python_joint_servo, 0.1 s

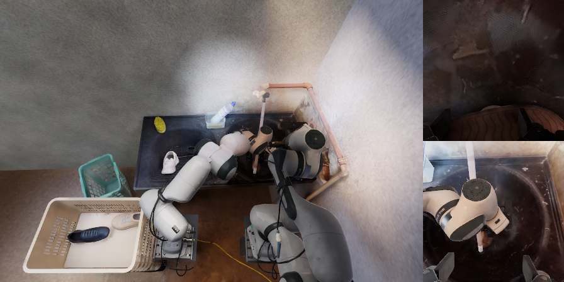R joints -1 -63 -9 -164 -6 128 -5, 348 -302 261, 46 0 -89, 0 -100 0, 89. L joints -42 60 -5 -79 2 142 43, 500 -288 -171, 0 -9 -100, -100 1 0, 88. Camera -184 33 1157, 52 2 -85, 3 -100 0
right.servo_j([-0.016, -1.106, -0.156, -2.859, -0.108, 2.226, -0.086])
right.gripper.move(0.089)
left.servo_j([-0.740, 1.048, -0.090, -1.370, 0.036, 2.472, 0.759])
left.gripper.move(0.088)

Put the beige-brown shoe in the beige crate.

left.servo_j([-0.772, 0.995, -0.020, -1.425, 0.080, 2.402, 0.703])
left.gripper.move(0.089)
